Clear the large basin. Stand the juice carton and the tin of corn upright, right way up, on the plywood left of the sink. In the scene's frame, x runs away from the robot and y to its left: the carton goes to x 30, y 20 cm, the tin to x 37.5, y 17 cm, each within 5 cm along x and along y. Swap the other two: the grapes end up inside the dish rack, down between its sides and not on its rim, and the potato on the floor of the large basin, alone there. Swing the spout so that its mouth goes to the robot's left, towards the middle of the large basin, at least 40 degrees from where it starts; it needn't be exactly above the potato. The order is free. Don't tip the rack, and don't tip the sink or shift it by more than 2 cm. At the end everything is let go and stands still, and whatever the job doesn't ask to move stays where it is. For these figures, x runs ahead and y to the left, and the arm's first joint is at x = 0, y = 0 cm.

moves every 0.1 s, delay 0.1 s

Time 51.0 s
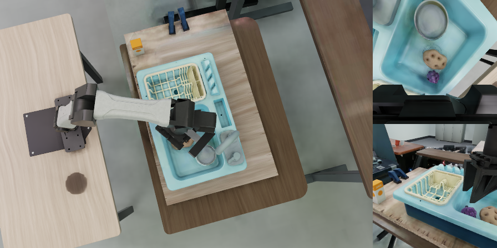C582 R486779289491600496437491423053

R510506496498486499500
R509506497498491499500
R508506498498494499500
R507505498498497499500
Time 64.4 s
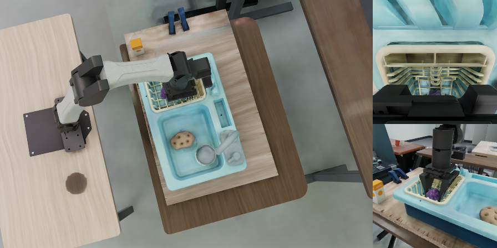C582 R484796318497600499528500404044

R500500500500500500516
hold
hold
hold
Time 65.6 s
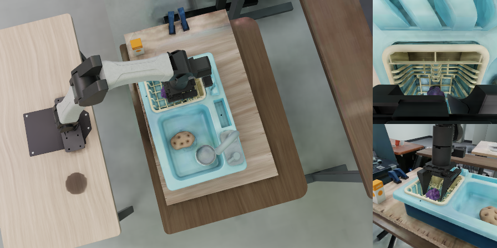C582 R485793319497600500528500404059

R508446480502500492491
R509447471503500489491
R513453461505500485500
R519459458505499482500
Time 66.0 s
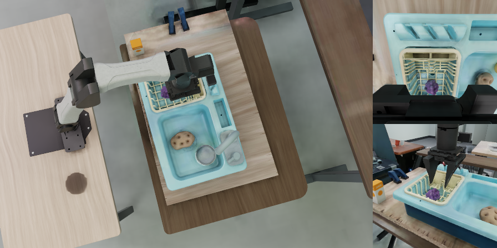C582 R488781315504600502529501404049

R520468463505498482500
R522476466505497481500
R523481466506496481500
R523481467506496480500
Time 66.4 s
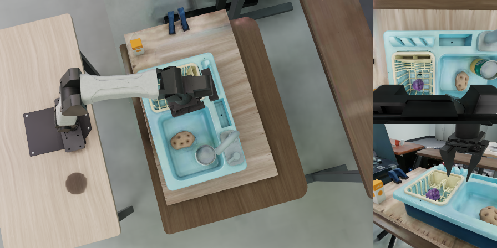C582 R494774302518598507528501404051

R526478464506497478500
R528475464506496476500
R528474467506496477500
R528474466506496477500
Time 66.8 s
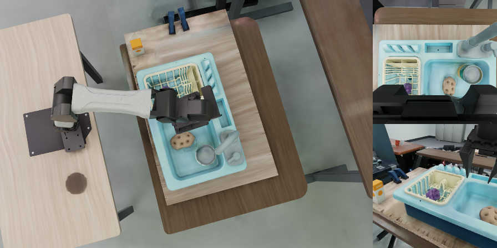C582 R500772290534593513529503404051

R528474466506496477500
R526475468505496478500
R525473468505496477500
R524473470505496478500
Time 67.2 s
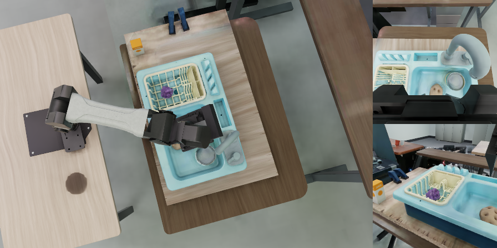C582 R507769279549585519531504405051

R522473473504496479500
R517475480503497483500
R515478485502497485500
R513481488502497487500
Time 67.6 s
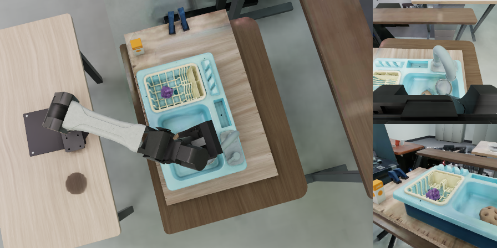C582 R513765270561576523532503405051

R511483487502498489500
R509485487502499490500
R507488487502499492500
R507489489501499493500
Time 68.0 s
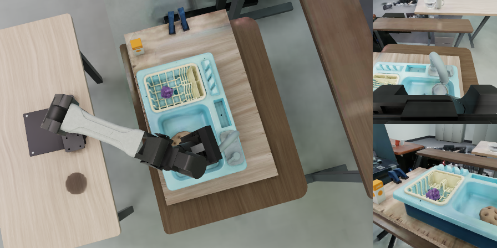C582 R516763267567569526534503406051

R506491491501499494500
R507492490501499494500
R508492489501500494500
R506493490501500495500
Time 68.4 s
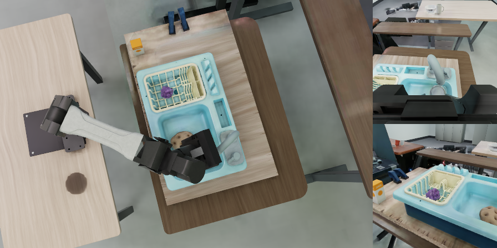C582 R517761265570566528535503406051

R505493492500500496500
R504493494500500497500
R503493495
R503494495
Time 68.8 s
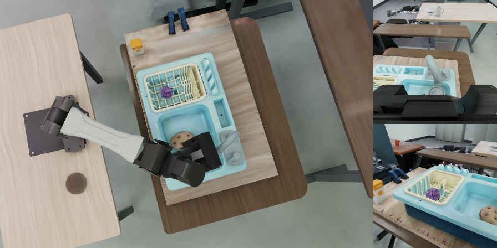C582 R517761264570565529536503407051

R503493494
R503493494
R503493495
R502495498
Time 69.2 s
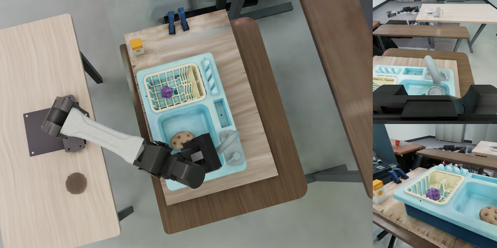C582 R518761263571564529535503406051

hold
hold
R503501503
R507501504
R515501509
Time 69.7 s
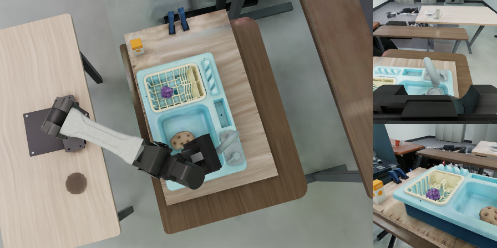C582 R519760263572563528535502406051

R521500512500502500500
R521501519500505501500
R518501523500509501500
R509500521500516501500
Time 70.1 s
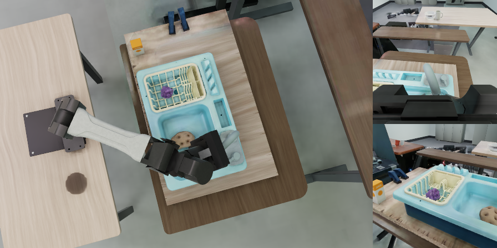C582 R524760266573563528535501406051

R502500517500522501500
R495501514500528502500
R492494512500531500500
R494487511499532498500
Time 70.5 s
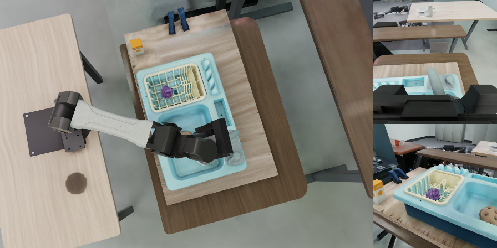C582 R526763273573566516520502402051

R495486510499533497500
R496488511499531497500
R495491512500529497500
R495494515500523498500
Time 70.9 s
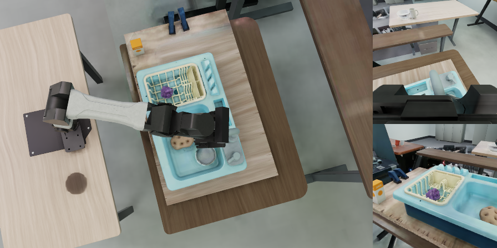C582 R526761279576565496495500400051

R495494514500517498500
R495493512500512498500
R495494510500509499500
R496494509500507499500
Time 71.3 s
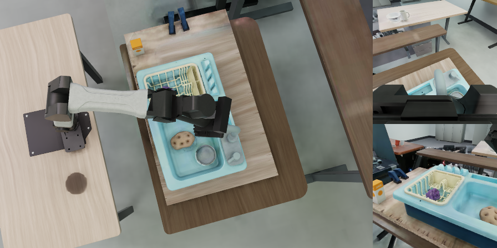C582 R526761285575565486482500402051

R497494509500505499500
R497494509500504499500
R498494508500503499500
R499494508500503500500
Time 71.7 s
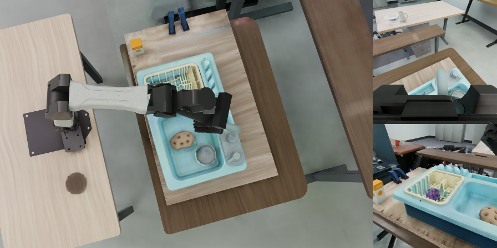C582 R527761287575564484479500402051

R499495509
R498496507
R496502505500503502500
R495505503500503502500
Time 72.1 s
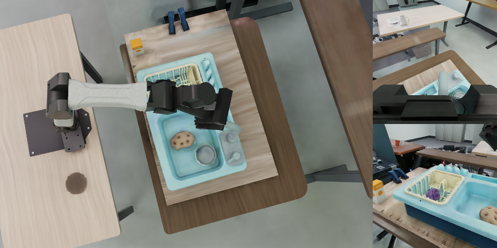C582 R528758289576562484479500402051

R495505502500502503500
R495505502500502503500
R495505502500502503500
R495504502
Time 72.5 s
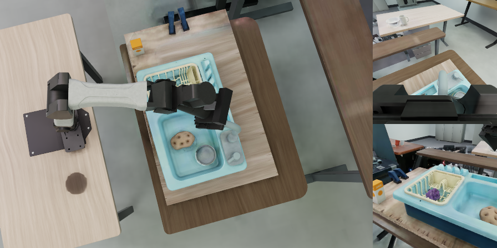C582 R528759289576563483478500403051

R496503501
R498502500
hold
hold
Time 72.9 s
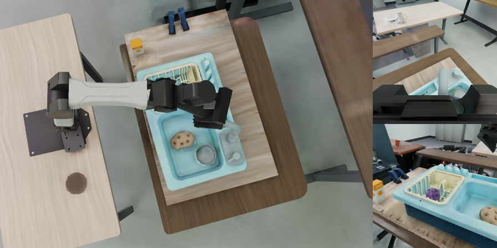C582 R526760290574564482476500403051

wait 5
R496501501
R492503503
R482509502
R473513502501500501500
R467512493501500502523
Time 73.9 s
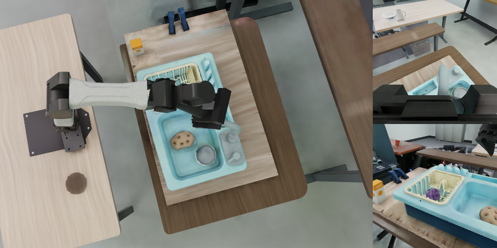C582 R522766290571568482476499403051

R469506485502500501523
R477501484502499499514
R481503475503499501500
R483507469503498503500
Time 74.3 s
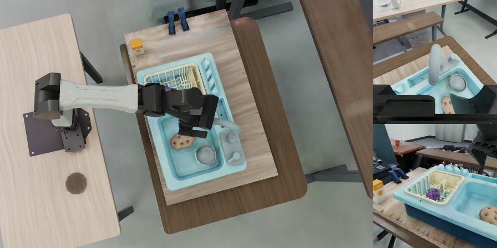C582 R514769287568572482475499403075

R482509468503497505500
R482509476502497505500
R483510483502496506500
R484510487502495506500
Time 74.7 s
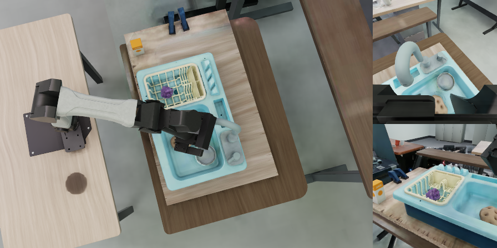C582 R511771274564574482472500404075

R484511488502495506500
R485511489502496506500
R487511489501497505500
R489511492501497505500
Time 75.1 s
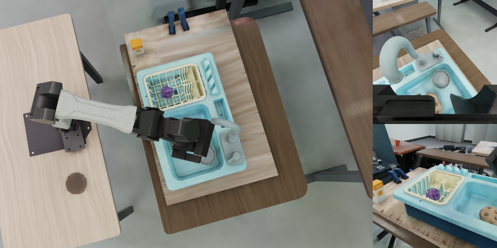C582 R508773271562577484474500403075

R490511494501497505500
R490511494502497505500
R491510493502497505500
R492508492501498504500
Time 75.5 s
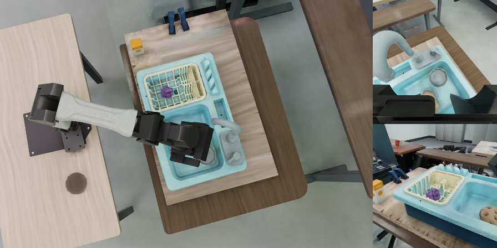C582 R507774269560579485475500403075

R494505495501498503500
R496502498
R498501499
hold
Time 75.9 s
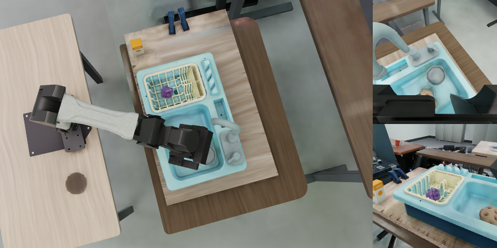C582 R505776268557581485475500403075

hold
hold
hold
hold
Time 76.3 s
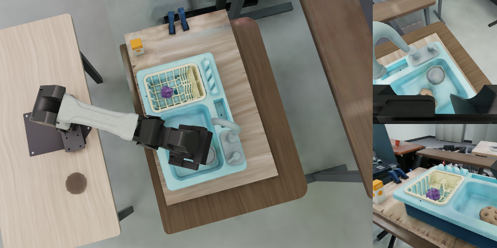C582 R505776267557581486477500403075

hold
hold
R503503499
R505507498
R513517496
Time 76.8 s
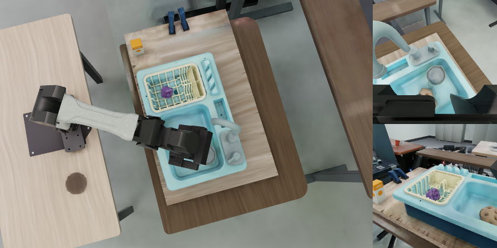C582 R505777268557581487477500403075

R520525494
R527528492
R528524492499500496500
R527515492498500494500
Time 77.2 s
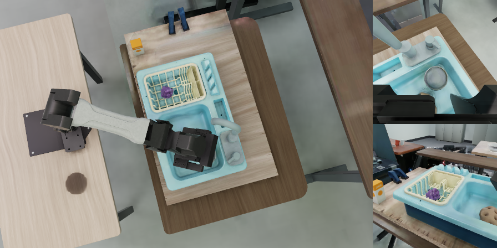C582 R508786267553584488477500403075

R525508493498500493500
R524504494498501493500
R522504494499501494500
R518505495499501495500
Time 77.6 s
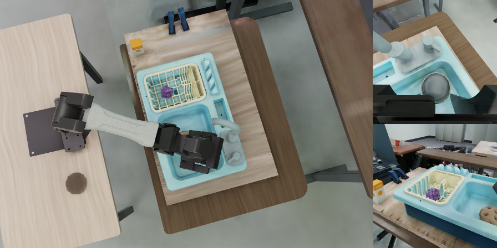C582 R513792265554583488477500403075

R515505496499501496500
R513503497499501496500
R513502497499501496500
R513503497499501496500
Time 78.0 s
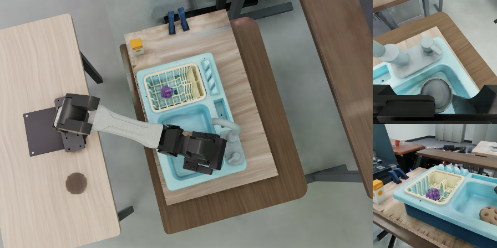C582 R515794265555583488477500403075

R513503497499501496500
R512502497499501496500
R510500497499501497500
R509498498499501496500
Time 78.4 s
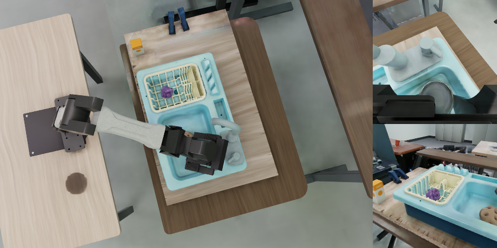C582 R517796264555583488477500403075

R508497498499501496500
R506497498499501497500
R506498499
R505498499
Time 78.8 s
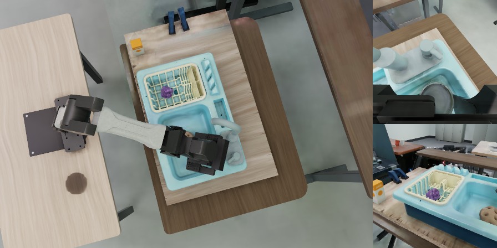C582 R518796264556582487477500403075

R504499499
R502500500
hold
hold
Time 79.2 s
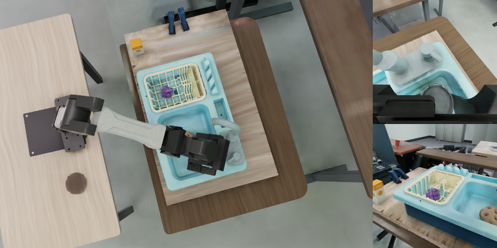C582 R519795264558581487477500403075

hold
hold
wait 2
R499501500500500500460
R499501500500500500460
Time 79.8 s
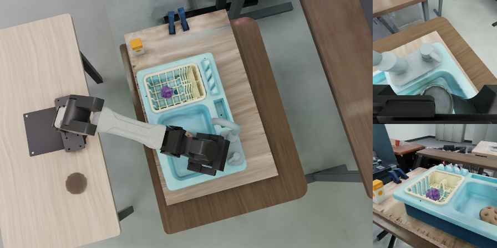C582 R519795264558581487477500403070

R499501500500500500460
R499501500500499500460
R499501500500499500460
R499497500
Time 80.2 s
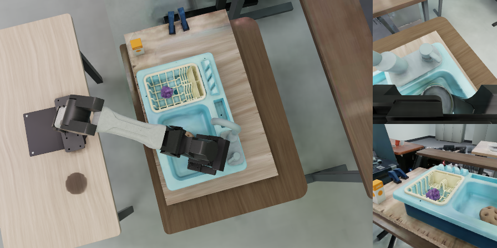C582 R519795264558580486477500403065

R499493501
R499479501
R499465501
R500448500
R500436500
R496442501
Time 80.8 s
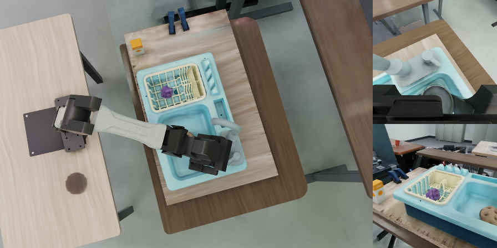C582 R521789263557581487477500403065

R491452503
R487469504
R487481503501500503490
R489486503
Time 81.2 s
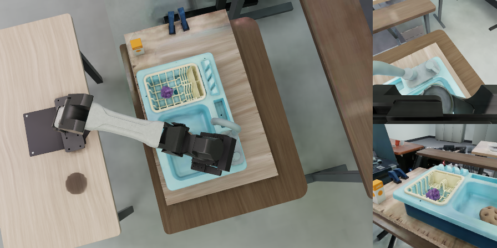C582 R522778263558580486477500403065

R493484502
R496482501
R497482501
R498484501
